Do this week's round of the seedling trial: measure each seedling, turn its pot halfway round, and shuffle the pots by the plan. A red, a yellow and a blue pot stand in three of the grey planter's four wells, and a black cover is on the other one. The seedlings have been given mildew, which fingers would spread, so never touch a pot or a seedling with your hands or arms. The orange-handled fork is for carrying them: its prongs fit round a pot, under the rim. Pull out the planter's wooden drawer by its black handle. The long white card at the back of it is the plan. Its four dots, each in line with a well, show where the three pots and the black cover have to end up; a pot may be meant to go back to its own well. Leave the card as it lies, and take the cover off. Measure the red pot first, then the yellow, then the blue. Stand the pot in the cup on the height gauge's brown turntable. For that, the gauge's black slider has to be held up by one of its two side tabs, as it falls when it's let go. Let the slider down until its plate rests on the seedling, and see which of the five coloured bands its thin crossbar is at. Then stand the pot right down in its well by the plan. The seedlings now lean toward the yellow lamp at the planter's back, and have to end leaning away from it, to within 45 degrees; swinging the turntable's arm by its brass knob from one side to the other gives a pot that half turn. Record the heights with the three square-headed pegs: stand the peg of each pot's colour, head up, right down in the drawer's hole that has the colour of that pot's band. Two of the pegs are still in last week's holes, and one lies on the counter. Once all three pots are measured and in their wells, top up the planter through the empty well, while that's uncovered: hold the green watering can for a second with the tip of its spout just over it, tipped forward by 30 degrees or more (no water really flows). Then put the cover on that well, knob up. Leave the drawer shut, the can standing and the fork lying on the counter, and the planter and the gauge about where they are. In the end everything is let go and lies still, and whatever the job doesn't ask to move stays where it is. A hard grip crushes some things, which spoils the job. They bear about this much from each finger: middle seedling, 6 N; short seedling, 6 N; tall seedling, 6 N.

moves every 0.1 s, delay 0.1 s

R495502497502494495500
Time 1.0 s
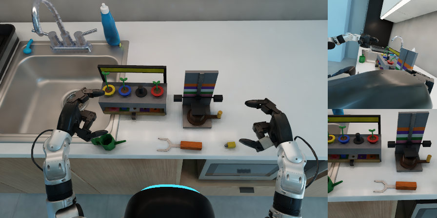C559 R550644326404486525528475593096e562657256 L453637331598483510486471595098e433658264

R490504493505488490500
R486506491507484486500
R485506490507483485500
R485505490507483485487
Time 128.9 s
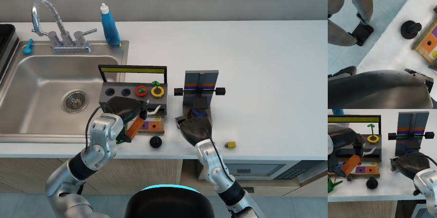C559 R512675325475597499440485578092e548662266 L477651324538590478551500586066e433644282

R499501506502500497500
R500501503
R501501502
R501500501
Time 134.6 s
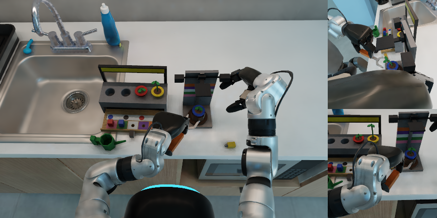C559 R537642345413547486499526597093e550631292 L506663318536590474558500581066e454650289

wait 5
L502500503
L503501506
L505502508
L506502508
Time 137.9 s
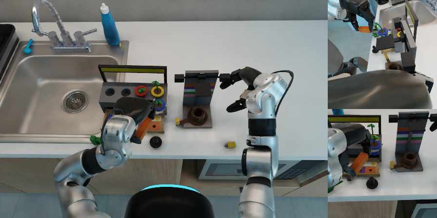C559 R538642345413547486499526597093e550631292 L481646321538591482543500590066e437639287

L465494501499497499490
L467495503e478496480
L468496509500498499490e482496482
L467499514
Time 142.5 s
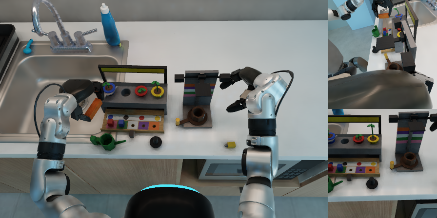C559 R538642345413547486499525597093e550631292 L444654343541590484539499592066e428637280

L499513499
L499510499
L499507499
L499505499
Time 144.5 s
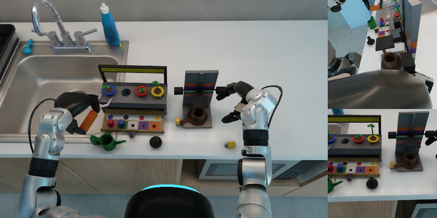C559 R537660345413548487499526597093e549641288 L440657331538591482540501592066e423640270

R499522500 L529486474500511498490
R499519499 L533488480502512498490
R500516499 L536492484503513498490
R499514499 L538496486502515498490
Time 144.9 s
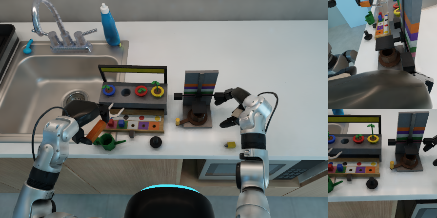C559 R537667345413547487499525597093e549643287 L451655323536590476553501584066e422641266

R503511499 L540501486501516499490
R507509499 L541503488501516499490
R509507499 L539504490501515499490
R516501499 L538505492502514500490
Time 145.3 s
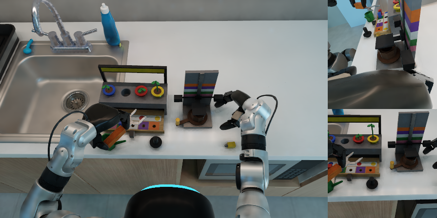C559 R539670345413547486499526597093e549643287 L466656318532590469569500572066e424643269

R520495500 L538506493502514500490
R522493500 L538507493501514500490
R512497499 L538508493501515500490
R505500498 L538509493501515500490
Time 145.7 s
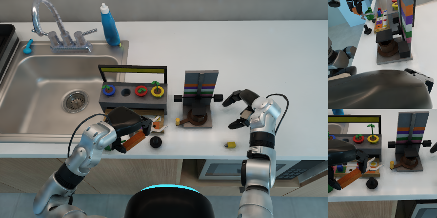C559 R546668345413547486499526597093e551640288 L481659314526589464582499557066e430647275

L538508493501515500490
L538509495501515500490
L539511497501515500490
L538512498501514500490
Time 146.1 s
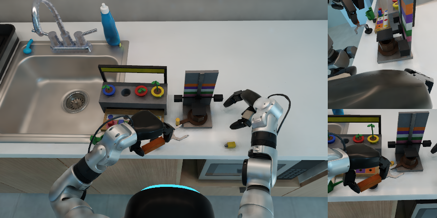C559 R546668345413547486498526597093e552640288 L493661312521589460590498543066e436649281

L536515502502514501490
L534518507502513500490
L531518509501512500490
L522514507501509500490
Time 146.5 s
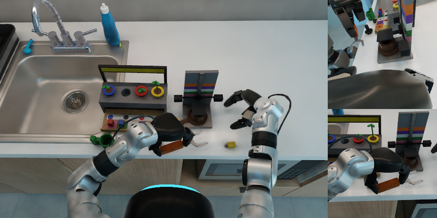C559 R546668345413547486498526597093e552640288 L505667313514590458596498529066e445650286

L517512507501507500490
L514510508501506499490
L514509509501505499490
L511507507501505499490
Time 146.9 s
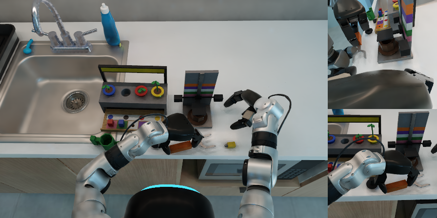C559 R546668345413547486498526597093e552640288 L510672315510589457598499522066e450649288

L510505506502504499490
L508502504502503499490
L506502503
L504502502
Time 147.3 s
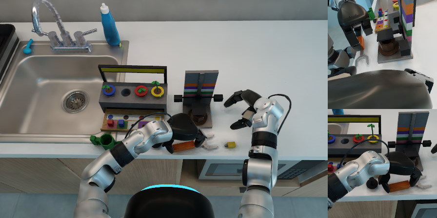C559 R546668345413547486498526597093e552640288 L512675316509590457598500519066e452649289

L504503501
L504504501
L503503500
L503500500
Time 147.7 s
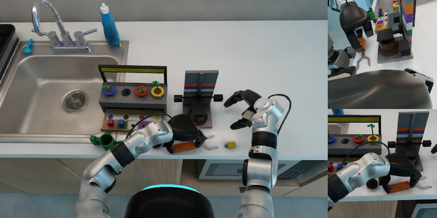C559 R546668345413547486498526597093e552640288 L512677317509590458598499518066e452649289

L502500500
L502500500
L502500500
L502500500
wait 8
R501502492503499495500 L502500500499500499523
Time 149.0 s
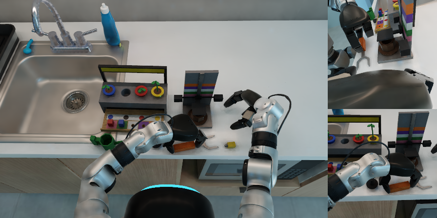C559 R546668345413547486498526597093e552641286 L512677317509590458598499518066e453649289

R503504485505497490500 L502500500499500499523
R503502481508496486500 L502500500499500499517
R503497482509496485500 L502498499500501499511
R503498481509497485460 L501498500500501499508
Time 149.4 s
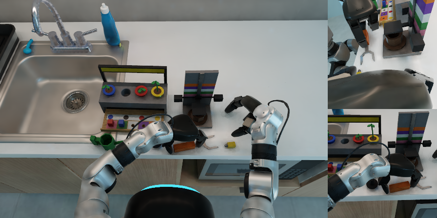C559 R547671337421560485496519598089e555649279 L512677317509590457598499518078e453649289

R504499481509497485460 L501498500500500499506
R504500481509497485460 L500486500501500500505
R504500481510497485460 L498474501501499500505
R504500483509497486470 L485472504503495502505
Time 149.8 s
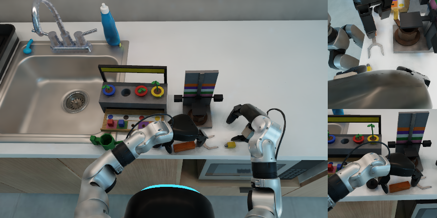C559 R547672329433573487493511599042e557655270 L511673317508591459598500518080e451648289

R505500484509498486481 L473475508504490503505
R505499488507499489492 L472482509504489503500
R505500488506499490500 L472484508504489502500
R506501488506499490500 L469484509505488503500
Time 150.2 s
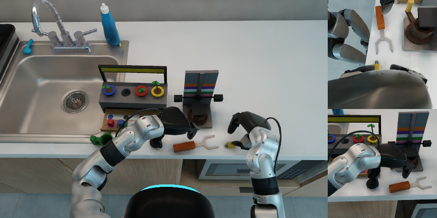C559 R548673325441580490490505599029e559657264 L503667319509593463596502528080e445646288

R507502487506499490500 L466484510505487503500
R505500492505500493500 L466484511506487503460
R505499498503501496500 L465484512506486504460
R505499500501502498500 L466485511506486504460
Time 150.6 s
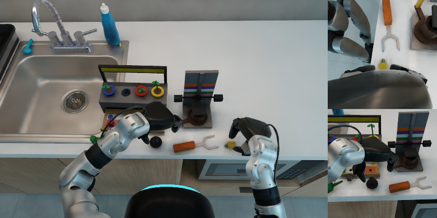C559 R548673322448585493488500599029e559658260 L490662323510595471589504545052e438644285

R505501500 L465487512506486504472
R505501500 L462488512506485504483
R505501500 L464489512506486504492
R504501500 L463491513507486505500
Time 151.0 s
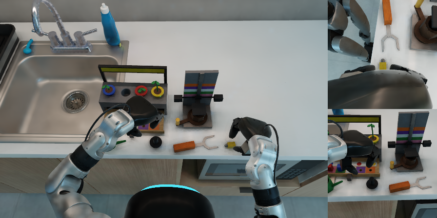C559 R548673322449586493488500599029e559658260 L479659327509597477582505557030e433642282

R503501500 L461493514507485505500
R502500500 L463494513507486504500
L463496513507486504500
L460497514507485505500
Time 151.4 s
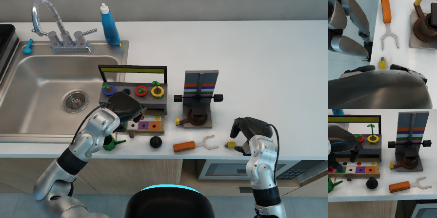C559 R549673322449586494489500599029e560658260 L468658330507599485573505568030e428640278

L461498513506485505500
L462498513506485505500
L464498512506486504500
L466498511506487504500
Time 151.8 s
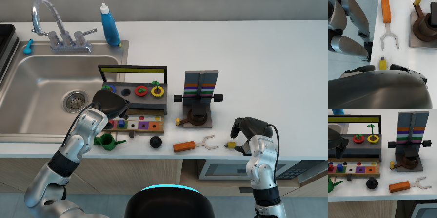C559 R549673322449586494490501599029e559658260 L455658335504600492560504580030e425639275

L471498509505489504500
L475498508504491504500
L478498507503492503500
L481499505503493503500
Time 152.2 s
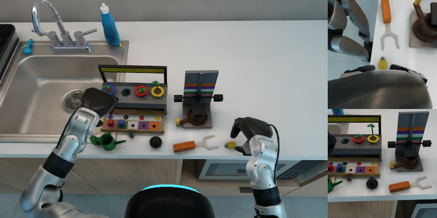C559 R549673322449586494490501599029e559658260 L449658337502600496554502584030e424638274

L483499504503494503500
L484498504503494503500
L484498504502494503500
L484498504502494502500
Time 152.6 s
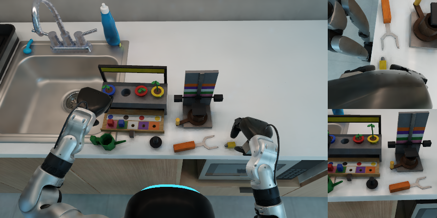C559 R549673322449586494490501599029e559658260 L446658338501600498550501586030e424638273

L484498503502495502500
L488498503502496502500
L491498502501497502500
L493498501501498502500
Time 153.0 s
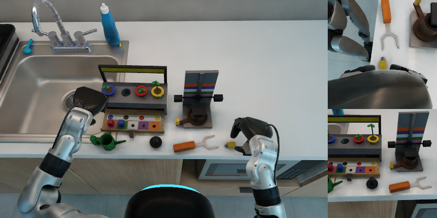C559 R549673322449586494490501599029e559658260 L444658339501600499548501588030e424638273

L494498501
L494497501
L494498501
L495498501
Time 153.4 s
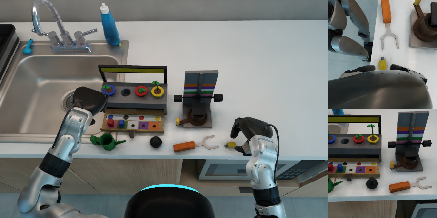C559 R549673322449586494490501599029e559658260 L443658339500600499547501588030e424638273

L497499501
L498499500
hold
hold
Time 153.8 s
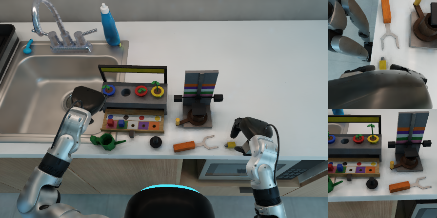C559 R549673322449586494490501599029e559658260 L442658339499600500547501588030e424637273

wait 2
R499506500
R498512500500499501500
R499515500
R499515500
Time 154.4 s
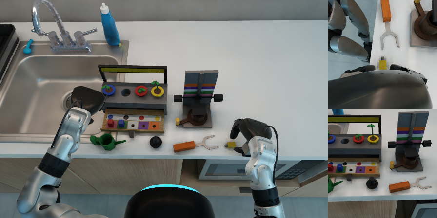C559 R550676322449586495490501600029e559659259 L442658339499600500547501588030e424637273

R498511500
R497508500
R497504500
R498502499
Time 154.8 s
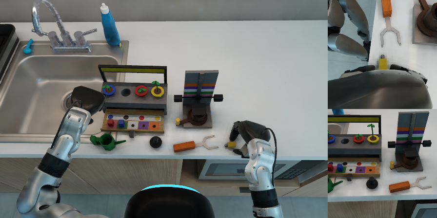C559 R550679322449586495490500600029e558660258 L442658339499600500547501588030e424637273

R498501499500499500478
R498501500500499500478
R498501500500499500484
R499500500501499500495
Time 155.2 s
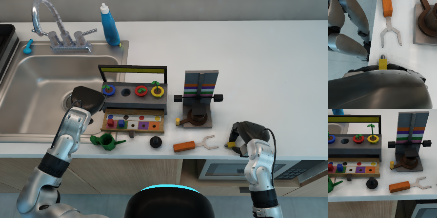C559 R549679322449586494489500599015e558660258 L442658339499600500547501588030e424637273

R499500500500499500495
R499500500500500500495
R501494500
R501488500
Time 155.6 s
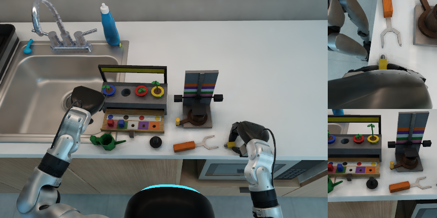C559 R549679322449586494489501599015e558660258 L442658339499600500547501588030e424637273

R501483501
R502482502
R488482503504498496490
R474483504506495493490
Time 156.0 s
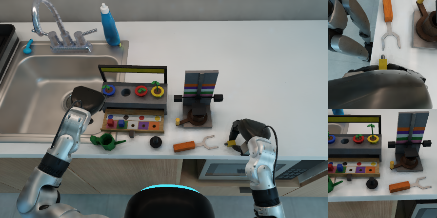C559 R546673322450586493486500599015e558659260 L442658339499600500547501588030e424637273

R478488504505496493490
R476488504505496492490
R473487505505495490490
R470486505506494490490
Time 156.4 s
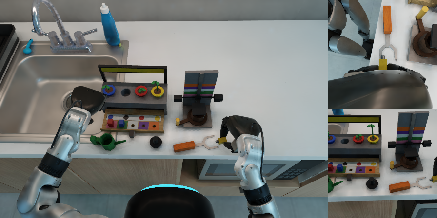C559 R538670323457590495480496598015e556659263 L442658339499600500547501588030e424637273

R473489504507493490490
R477491504508493491490
R480491504508494492490
R485493504507495493490
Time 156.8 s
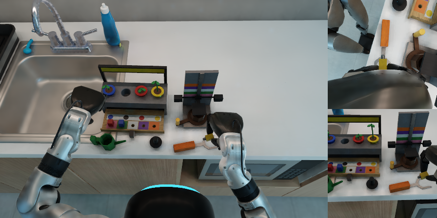C559 R529667324467594498470491595014e553659267 L442658339499600500547501588030e424637273

R488494503507496494490
R489495503506496495490
R490494504507496496490
R491494504506496496490
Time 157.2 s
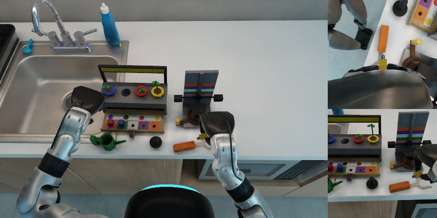C559 R525666325472596502465488593014e552660268 L442658339499600500547501588030e424637273

R492495504506496496490
R491494504506496496490
R493495503506497496490
R496496503504498497490
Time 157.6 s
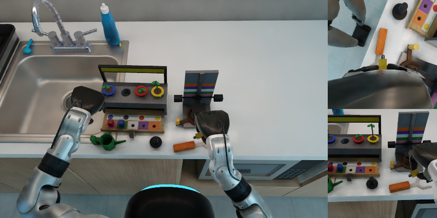C559 R522665325475597505460485590014e551660269 L442658339499600500547501588030e424637273

R498496502503499498490
R499497502
R500497502
R500497502
